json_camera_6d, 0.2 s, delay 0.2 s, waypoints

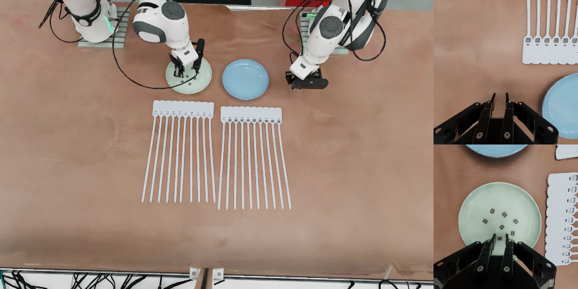R -153 -310 1149, -5 28 96, -14 95 -29, 28. L 336 -246 1120, -1 31 95, -100 -3 0, 27. Camera 1022, 1 -31 -95
{"right": {"position": [-0.153, -0.310, 1.149], "rotation": [0.990, 0.143, 0.006, -0.136, 0.948, -0.287], "gripper": 0.028}, "left": {"position": [0.336, -0.246, 1.120], "rotation": [-0.026, 0.952, -0.306, -1.000, -0.028, -0.001], "gripper": 0.027}}

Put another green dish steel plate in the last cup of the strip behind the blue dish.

{"right": {"position": [-0.162, -0.313, 1.154], "rotation": [0.993, 0.119, 0.012, -0.110, 0.946, -0.306], "gripper": 0.027}, "left": {"position": [0.336, -0.246, 1.120], "rotation": [-0.026, 0.952, -0.305, -1.000, -0.027, -0.001], "gripper": 0.027}}
